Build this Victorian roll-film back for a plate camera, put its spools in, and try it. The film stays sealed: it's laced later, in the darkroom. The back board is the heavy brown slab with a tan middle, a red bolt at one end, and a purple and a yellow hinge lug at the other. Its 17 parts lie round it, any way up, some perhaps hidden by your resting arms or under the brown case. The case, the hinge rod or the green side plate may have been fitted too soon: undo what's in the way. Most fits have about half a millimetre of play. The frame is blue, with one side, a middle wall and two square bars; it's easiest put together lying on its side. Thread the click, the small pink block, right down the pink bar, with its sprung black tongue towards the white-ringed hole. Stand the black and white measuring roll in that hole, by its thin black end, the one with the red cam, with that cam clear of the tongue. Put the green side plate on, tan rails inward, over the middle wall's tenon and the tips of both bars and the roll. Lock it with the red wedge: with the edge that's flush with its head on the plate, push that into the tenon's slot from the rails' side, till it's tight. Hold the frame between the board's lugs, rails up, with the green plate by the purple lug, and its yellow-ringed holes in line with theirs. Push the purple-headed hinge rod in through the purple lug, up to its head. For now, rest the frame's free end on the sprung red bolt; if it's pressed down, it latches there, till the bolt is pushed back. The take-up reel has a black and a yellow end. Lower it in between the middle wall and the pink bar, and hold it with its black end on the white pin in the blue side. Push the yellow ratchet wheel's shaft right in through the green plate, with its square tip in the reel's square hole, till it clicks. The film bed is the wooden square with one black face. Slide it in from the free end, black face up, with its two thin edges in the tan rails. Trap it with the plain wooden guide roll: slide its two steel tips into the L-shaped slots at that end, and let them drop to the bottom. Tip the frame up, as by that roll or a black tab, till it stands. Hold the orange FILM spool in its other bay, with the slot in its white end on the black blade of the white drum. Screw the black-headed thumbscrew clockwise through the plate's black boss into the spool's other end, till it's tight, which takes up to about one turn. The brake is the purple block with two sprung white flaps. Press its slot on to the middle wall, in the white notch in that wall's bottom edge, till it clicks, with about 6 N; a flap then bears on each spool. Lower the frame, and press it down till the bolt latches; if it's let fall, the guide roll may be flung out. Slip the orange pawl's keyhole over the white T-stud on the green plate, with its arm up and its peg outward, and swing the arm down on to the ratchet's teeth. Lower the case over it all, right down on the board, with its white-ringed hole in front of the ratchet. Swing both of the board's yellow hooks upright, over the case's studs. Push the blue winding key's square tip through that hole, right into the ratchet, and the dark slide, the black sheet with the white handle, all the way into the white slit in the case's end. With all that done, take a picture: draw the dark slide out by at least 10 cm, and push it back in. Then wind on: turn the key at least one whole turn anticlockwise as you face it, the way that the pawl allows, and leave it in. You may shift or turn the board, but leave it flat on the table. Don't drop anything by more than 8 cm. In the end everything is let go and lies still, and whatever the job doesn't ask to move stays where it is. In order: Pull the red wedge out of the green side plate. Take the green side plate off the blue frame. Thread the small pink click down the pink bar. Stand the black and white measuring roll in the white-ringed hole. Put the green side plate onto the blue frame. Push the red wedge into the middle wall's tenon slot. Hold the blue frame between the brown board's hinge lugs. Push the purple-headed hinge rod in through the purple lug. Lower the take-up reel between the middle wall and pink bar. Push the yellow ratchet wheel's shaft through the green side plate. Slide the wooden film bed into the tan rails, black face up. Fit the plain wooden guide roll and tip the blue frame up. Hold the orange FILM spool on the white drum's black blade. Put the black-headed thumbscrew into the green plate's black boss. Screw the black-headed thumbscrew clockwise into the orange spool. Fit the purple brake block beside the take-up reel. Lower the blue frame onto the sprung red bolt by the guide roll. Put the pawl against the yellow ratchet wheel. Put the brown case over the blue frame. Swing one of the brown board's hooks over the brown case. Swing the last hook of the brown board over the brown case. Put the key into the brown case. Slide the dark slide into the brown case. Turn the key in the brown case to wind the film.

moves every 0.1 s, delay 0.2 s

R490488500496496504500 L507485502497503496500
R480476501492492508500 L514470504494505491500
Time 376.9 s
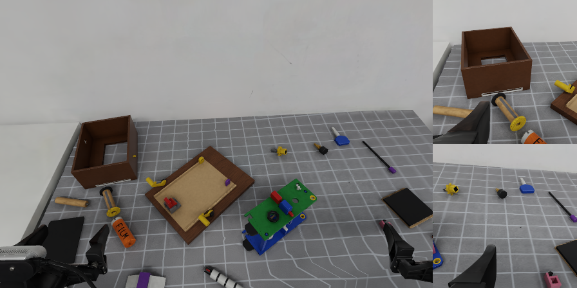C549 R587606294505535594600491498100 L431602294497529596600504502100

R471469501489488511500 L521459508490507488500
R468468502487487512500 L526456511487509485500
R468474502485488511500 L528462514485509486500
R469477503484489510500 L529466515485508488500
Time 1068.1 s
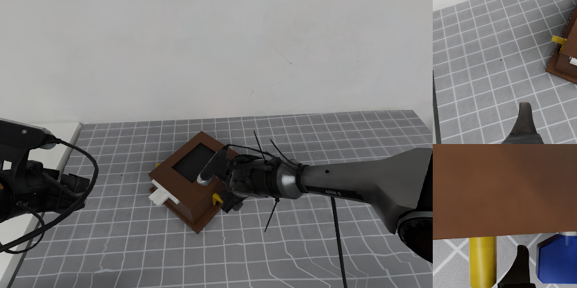C549 R511635334500590544561466571058 L433582307503575567596516478045

R506460479500493504500
R512453474502488507500
R516450471503485509500
R520451468505483510500
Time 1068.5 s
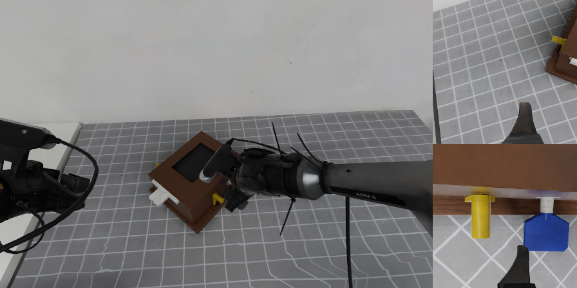C549 R513624330496589545560466573058 L434582307503575567596516478045

R520452467507481511500
R516461467508481513500
R511470467508481514500
R489490477504484515500
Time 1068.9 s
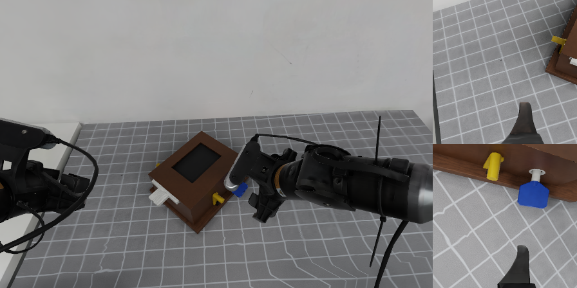C549 R521608319479586547549468581058 L434582307503574567596516478045

R471505487500488516500
R463511495498491515500
R463517504499496515500
R464521512500500514500
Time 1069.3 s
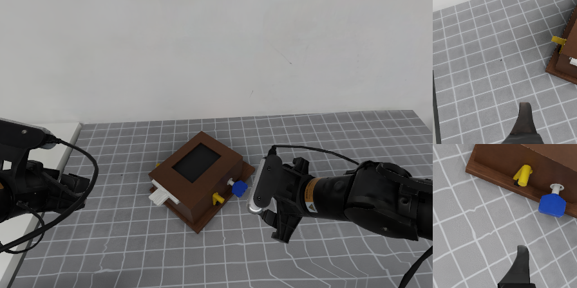C549 R519606311459580544539472588058 L434582307503574567596516478045

R468521515501502514500
R477523522504506511500
R485525528506509509500
R491523530507510506500
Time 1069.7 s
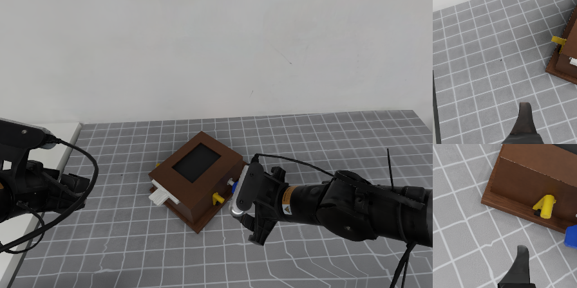C549 R509614313448575542541479589058 L434582307503574567596516478045

R502521531509512502500
R508518529509512500500
R511516525508511498500
R510513521507509498500
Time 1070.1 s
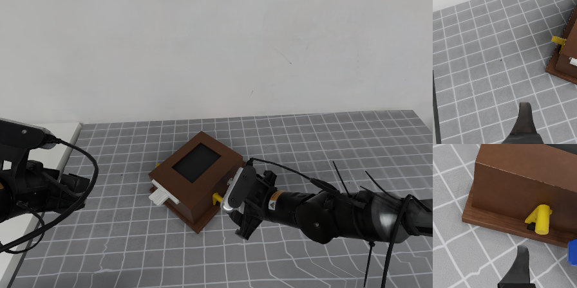C549 R506622320449570550551477583058 L434582307503574567596516478045

R508510517506508499500
R508508514505506498500
R508507512505505498500
R508506510504505498500
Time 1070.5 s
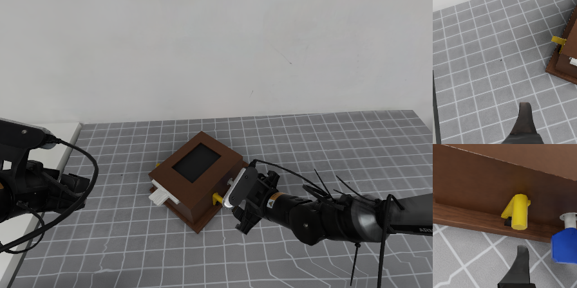C549 R509627325455567559558472577058 L434582307503574567596516478045

R507506509504504498500
R507505509504504498500
R507505509504504498500
R506504508503504498500
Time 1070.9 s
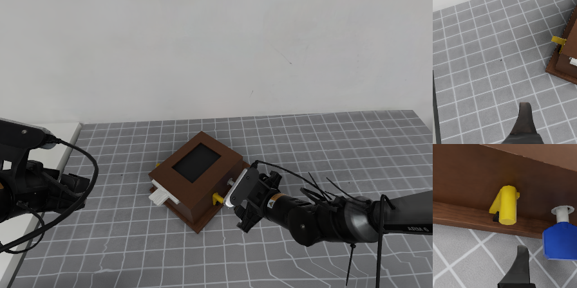C549 R511629327459567562560469574058 L434582307503574567596516478045

R504502506503503499500
R503501505502502499500
R502500505
R502500504
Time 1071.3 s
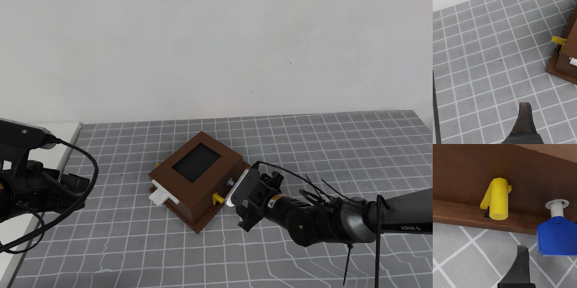C549 R513630328461567564561467572058 L434582307503574567596516478045

R501500504
R501500504
R500499503
R500499502
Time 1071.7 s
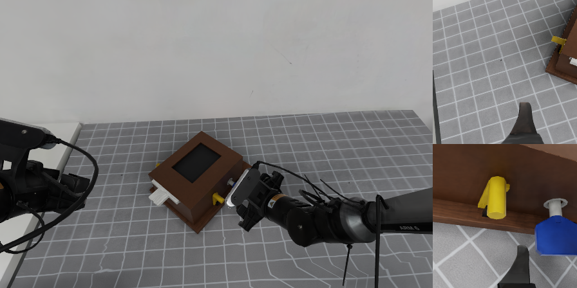C549 R513630329462566564562466571058 L434582307503574567596516478045

hold
hold
hold
R498500503
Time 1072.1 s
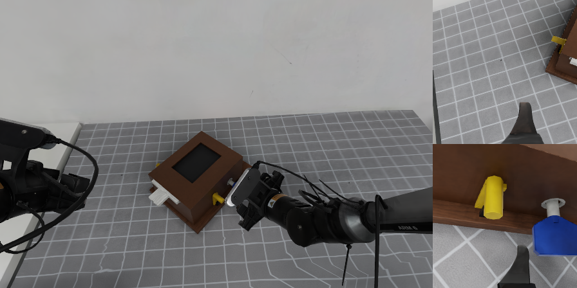C549 R513630329462566565562465571058 L434582307503574567596516478045

R498502505
R498502506500500501500
R499503507
R497504507
R497503506
R497503506
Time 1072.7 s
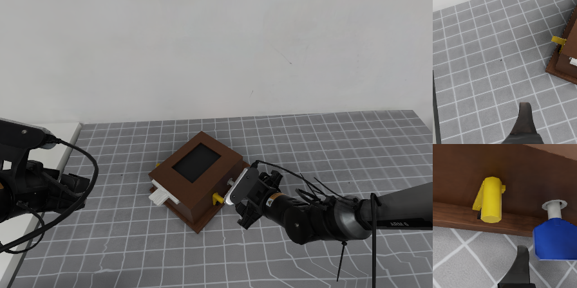C549 R513632330462566565562466571058 L434582307503574567596516478045

R497503507
R497502507
R497503507
R497503507
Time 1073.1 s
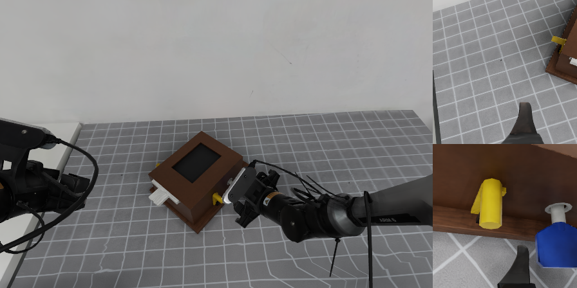C549 R512633332462566565562466571058 L434582307503574567596516478045

R497503506
R498502505
R498502505
R499501504
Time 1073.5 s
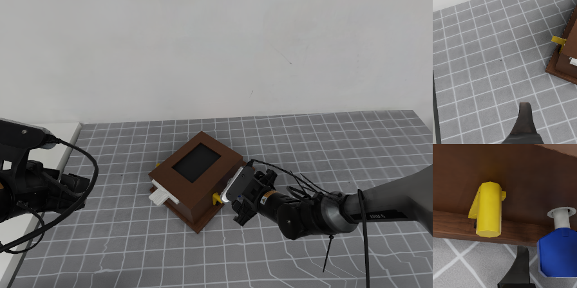C549 R511635333462566565562466571058 L434582307503574567596516478045

R499499503
R499498503
R499498502
R500499502
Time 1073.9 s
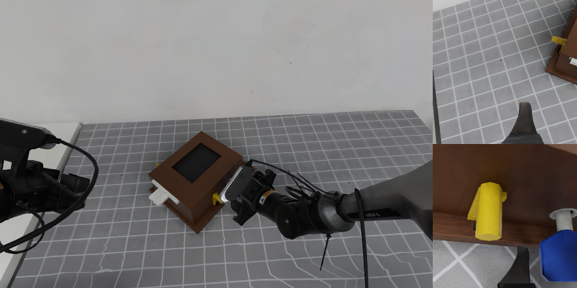C549 R511636334462566565562466571058 L434582307503574567596516478045

hold
hold
hold
R500499501500500501460
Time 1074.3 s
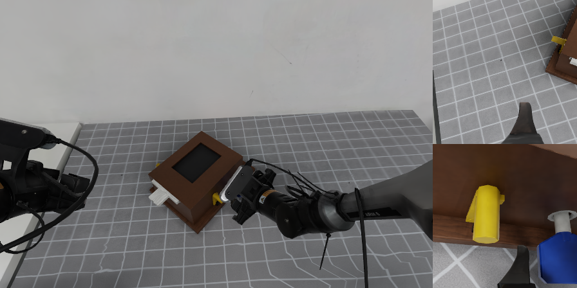C549 R510635334462566565562466571058 L434582307503574567596516478045

R500499500500500500460
R500500500500500500460
R500500500500500500461
R500499500500500500462
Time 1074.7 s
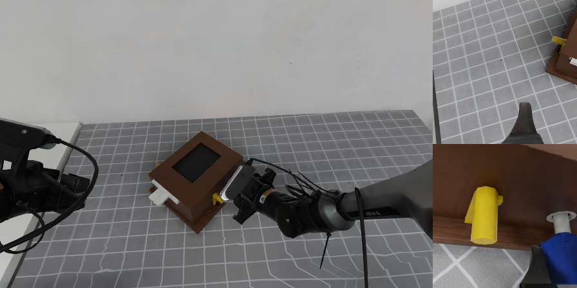C549 R511635335462566565562466571039 L434582307503574567596516478045

R500499500500500500462
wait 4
R499500500506500495490
R499500500512500490490
R500499501517501486490
R500499501519501484490
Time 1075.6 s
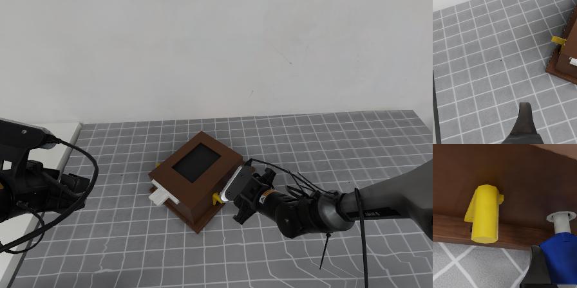C549 R511635335463565567561463570039 L434582307503574567596516478045

R501499502519501483490
R500499502519501483490
R500499501519501484490
R500499501519501484490
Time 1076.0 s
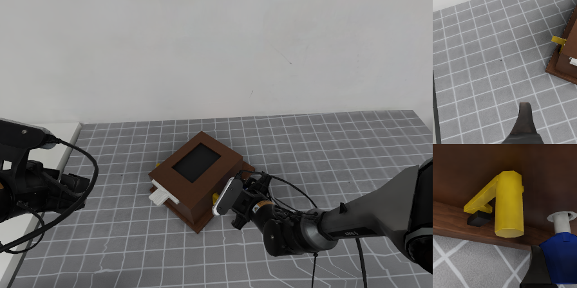C549 R510634335474556579553440560039 L434582307503574567596516478045

R499499501519500484490
R499499501519500483490
R499499500513500488490
R498499500507500494490
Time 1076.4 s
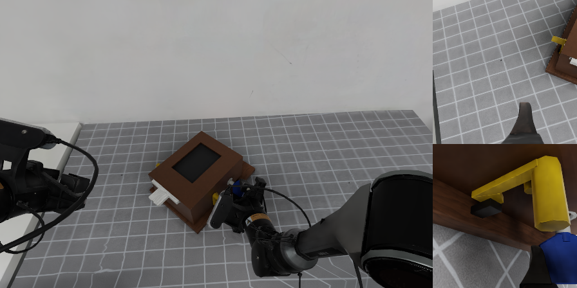C549 R510633334483542589541420545039 L434582307503574567596516478045

R498500500503500498490
hold
hold
hold
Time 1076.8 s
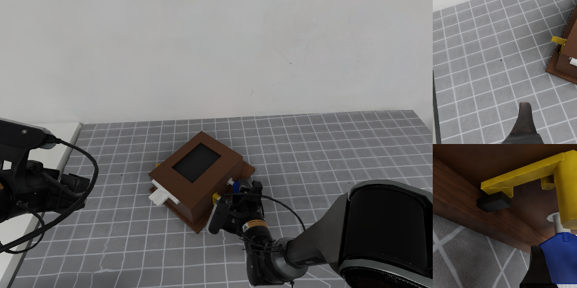C549 R510633334486536592534414538039 L434582307503574567596516478045

hold
hold
hold
hold
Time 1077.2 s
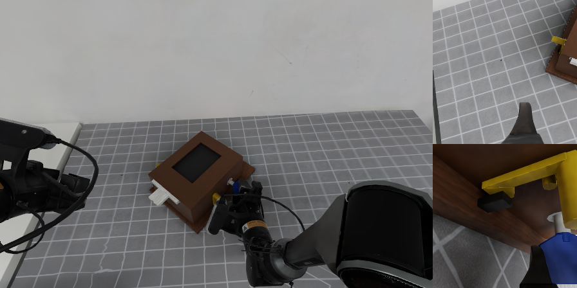C549 R510633334486535593534414537039 L434582307503574567596516478045

R499500500
R500500500
R500500500500500500514
R500500500500500500513
R500500500500500500510
hold
R502501499
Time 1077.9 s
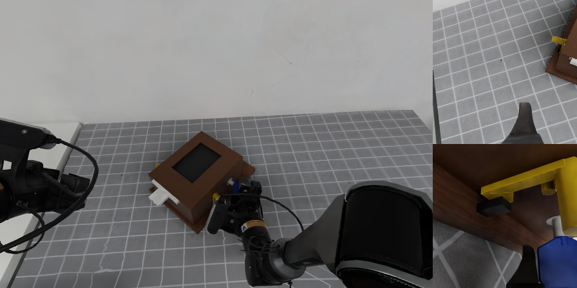C549 R510633334486534593534414537051 L434582307503574567596516478045

R502501499
R503501499494500505500
R502502499488500510500
R502502500483500514500
R500502499481499516500
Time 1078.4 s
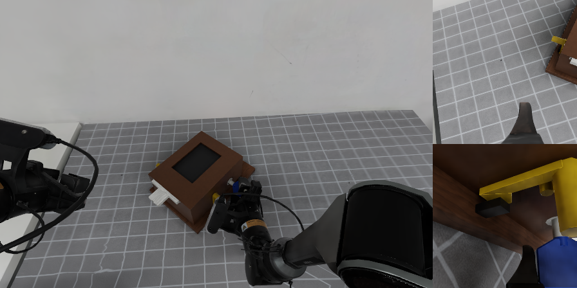C549 R510633335486536592536415539051 L434582307503574567596516478045

R500502498481499516500
R499503497481499516500
R499503497481499515500
R499503497481499515500
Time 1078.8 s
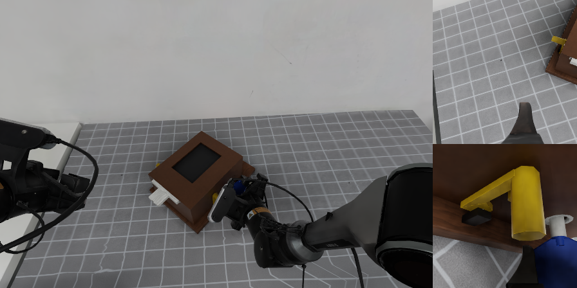C549 R510633335479550584549431553051 L434582307503574567596516478045

R500502497481499516500
R500502496481499516500
R500502496481499516500
R499502496481499515500
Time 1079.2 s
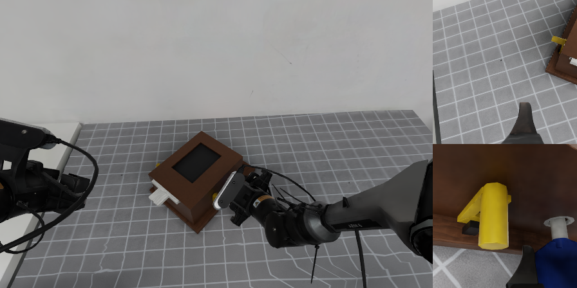C549 R510635336469561573559452565051 L434582307503574567596516478045

R499501496482499514500
R499500496483499513500
R498498497485499512500
R498497499487499512500
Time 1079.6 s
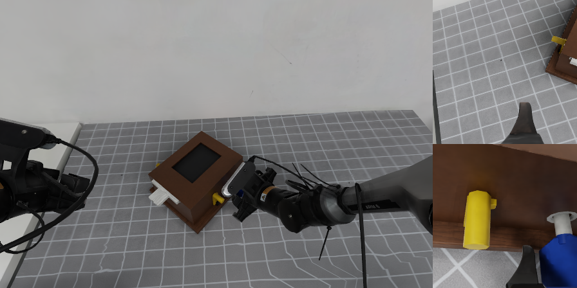C549 R510637335458568560565476573051 L434582307503574567596516478045

R499497499488500511500
R499497499488500511500
R499497500487500511500
R499497500486500512500
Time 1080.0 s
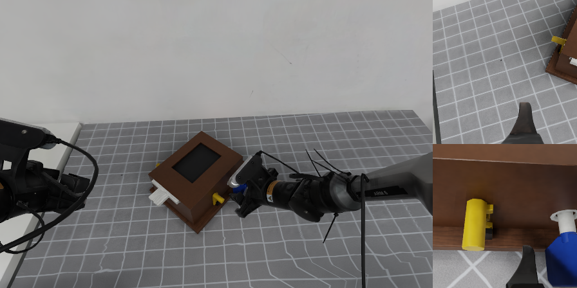C549 R510638334448570549566496575051 L434582307503574567596516478045

R498497500484500514500
R498498500483500515500
R498498500482500515500
R499498499483499515500
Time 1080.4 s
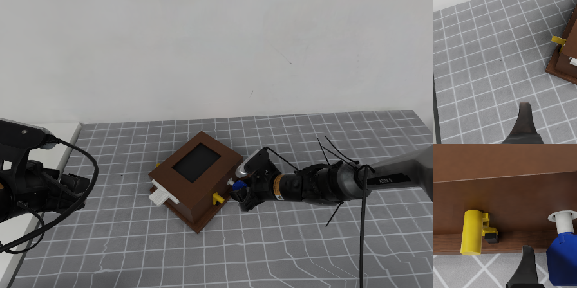C549 R510638334439569538565517574051 L434582307503574567596516478045

R499498499483499515500
R499498499483499515500
R499498500488500510500
R499498500494500505500
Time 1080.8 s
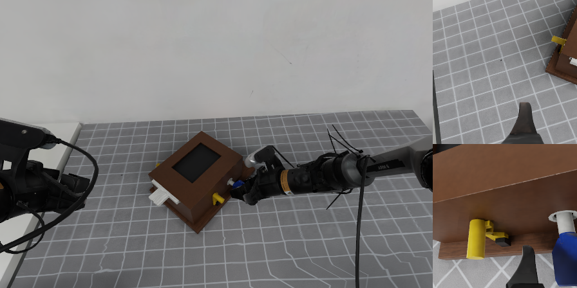C549 R509638333427564524560542569051 L434582307503574567596516478045

hold
R500499502
R500499503
R500499503
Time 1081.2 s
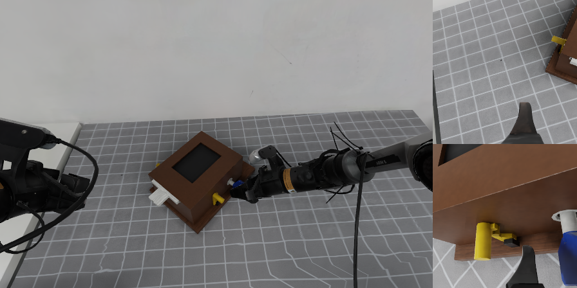C549 R508638332423561519556551565051 L434582307503574567596516478045

R501499502
hold
hold
hold
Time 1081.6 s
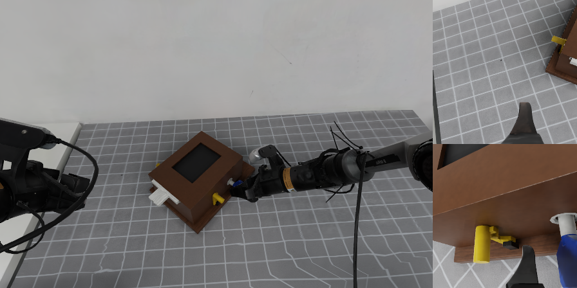C549 R508638333423561519557551565051 L434582307503574567596516478045

hold
R501501501
R502501501501499500500
R502501501
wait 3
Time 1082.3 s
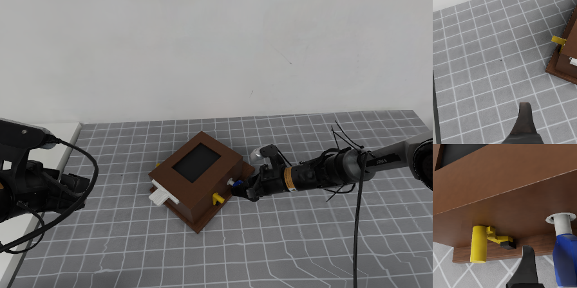C549 R509638334423561520557551564051 L434582307503574567596516478045

R500501500501499499460
R500501500501499500460
R500500500501499500465
R500500500501500500484
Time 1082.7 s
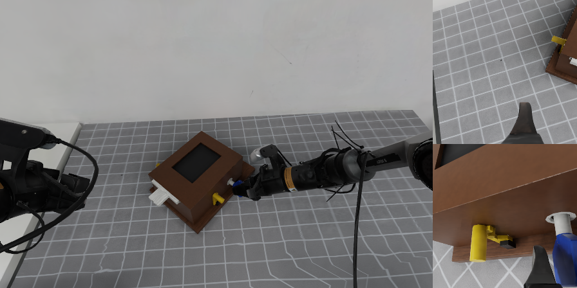C549 R509638333423561519556551565026 L434582307503574567596516478045

R500500501500500500491
R500500501500500500491
R500500500500501500491
hold
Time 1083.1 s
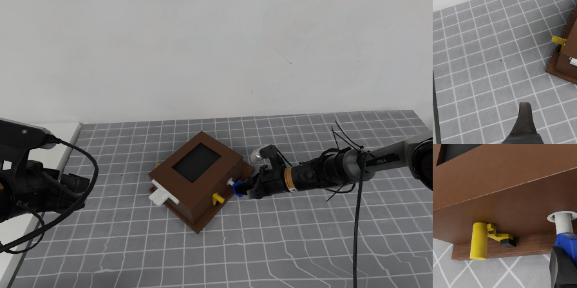C549 R509638333423561519555550566010 L434582307503574567596516478045

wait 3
R500501500505500495491
R499501501511500490491
R501501502516501486491
R501501502518501485491
R500501503518501485491
R501501503518501485491
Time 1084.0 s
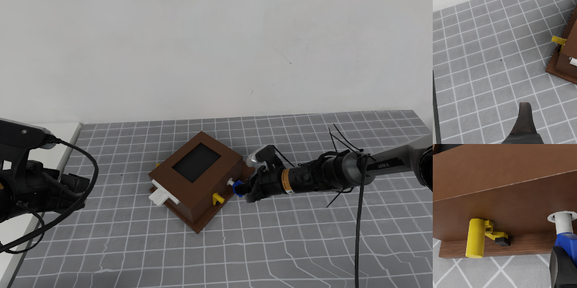C549 R509638334429565526559536572010 L434582307503574567596516478045

R501501503517501485491
R501501503516501485491
R501501503514501487491
R501500503513501488491
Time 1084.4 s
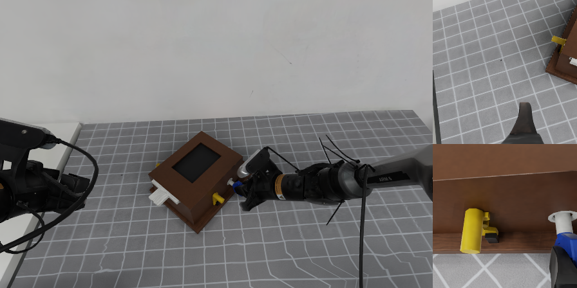C549 R510638334440569540564512576010 L434582307503574567596516478045

R500500503513501489491
R500500503513501489491
R501500503513500488491
R500500503514500488491
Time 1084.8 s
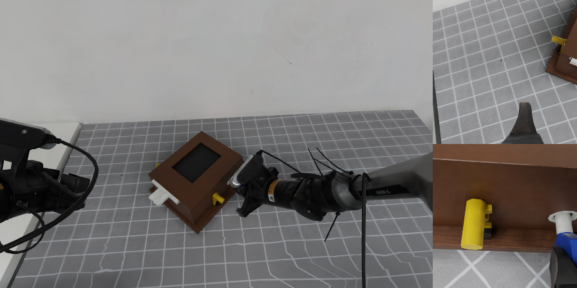C549 R510637335449569551564491576010 L434582307503574567596516478045

R500500503516500487491
R501501503518501486491
R501500503519501485491
R501500503519501484491
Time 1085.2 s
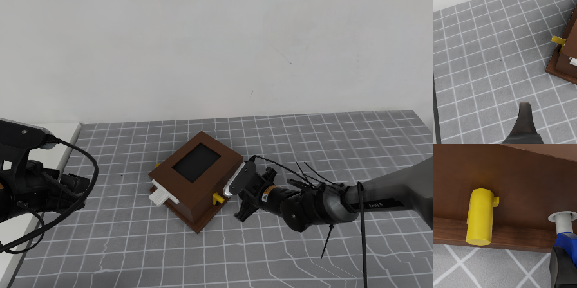C549 R510636335458567561562471573010 L434582307503574567596516478045

R501500503518500484491
R501500503518500485491
R500500503518500485491
R500500502518500485491
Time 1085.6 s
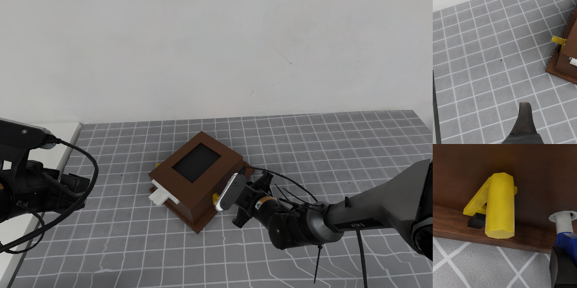C549 R510635335469559574555447565010 L434582307503574567596516478045

R500499502518501485491
R499499502518501485491
R499499502518500485491
R499499502518500486491
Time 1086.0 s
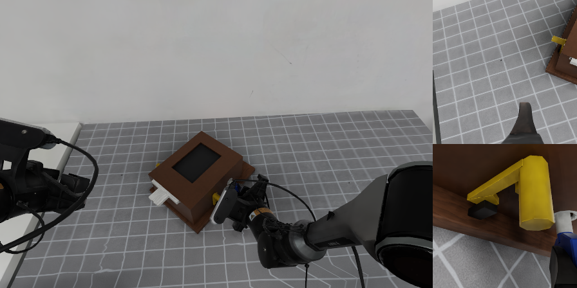C549 R511634335478547585545427552010 L434582307503574567596516478045

R499499502512500490491
R499500502506500495491
R498500501
R498500501
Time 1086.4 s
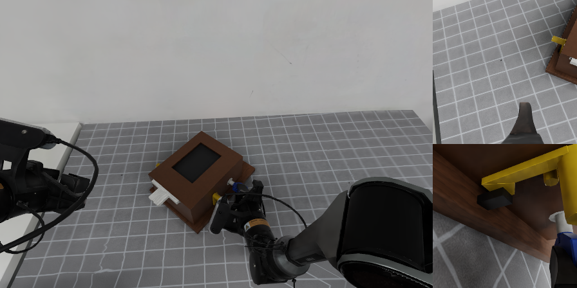C549 R510633335484535592533414538010 L434582307503574567596516478045

R498500501
R498500501
R498501501
R499500501
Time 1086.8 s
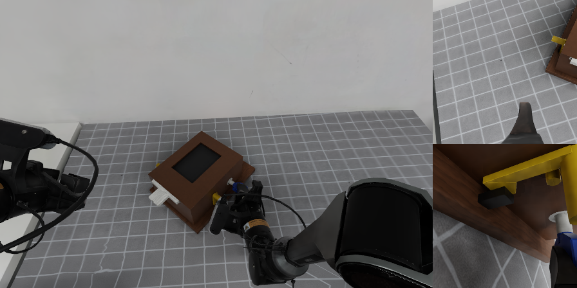C549 R510633335485534593532413538010 L434582307503574567596516478045

R499500501
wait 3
R500500500
R500500500500500500540
R500500500500500500540
R500499500500500500532
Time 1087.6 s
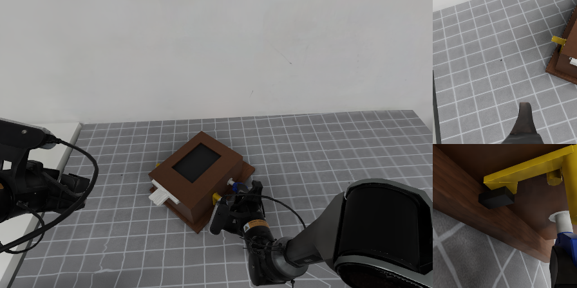C549 R510633335485534593532413537014 L434582307503574567596516478045

R501499499500500500512
hold
hold
hold
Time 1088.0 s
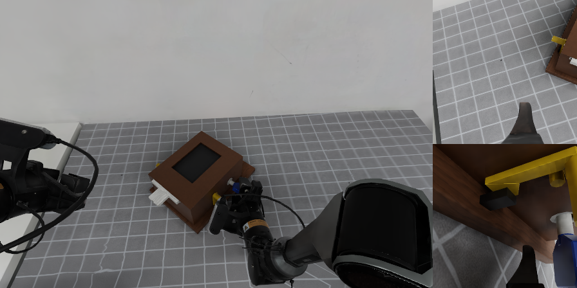C549 R510634335485534593532413537051 L434582307503574567596516478045

hold
R500500499494500505500
R500500499488499510500
R500501500483499515500
R499502499482499516500
R498502498482499516500
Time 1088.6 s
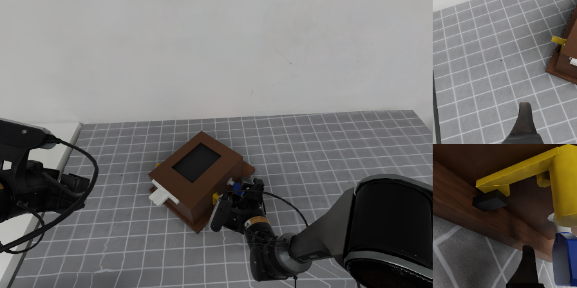C549 R511633335483540590538418543051 L434582307503574567596516478045

R497503498481498516500
R497502498481498516500
R498502497481498516500
R498502496481499516500
